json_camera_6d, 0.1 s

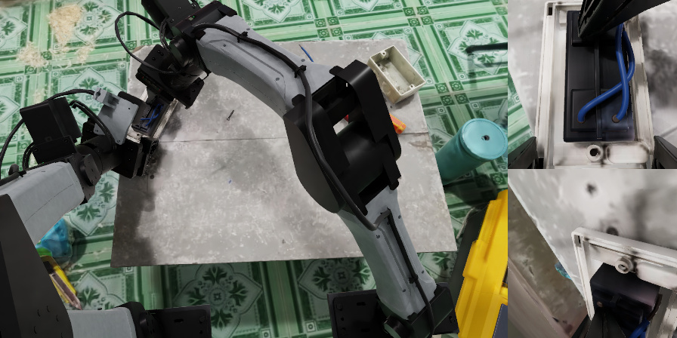R -187 -134 664, -61 27 74, 73 55 40, 0. L -219 -61 667, 24 -36 90, 91 40 -8, 69. Camera 640, 4 -30 -95
{"right": {"position": [-0.187, -0.134, 0.664], "rotation": [0.301, -0.790, 0.534, 0.731, 0.551, 0.403], "gripper": 0.000}, "left": {"position": [-0.219, -0.061, 0.667], "rotation": [0.328, -0.845, -0.423, 0.914, 0.396, -0.081], "gripper": 0.069}}

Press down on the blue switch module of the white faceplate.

{"right": {"position": [-0.178, -0.128, 0.669], "rotation": [0.325, -0.775, 0.542, 0.760, 0.555, 0.338], "gripper": 0.000}, "left": {"position": [-0.219, -0.061, 0.667], "rotation": [0.328, -0.845, -0.423, 0.914, 0.397, -0.084], "gripper": 0.028}}
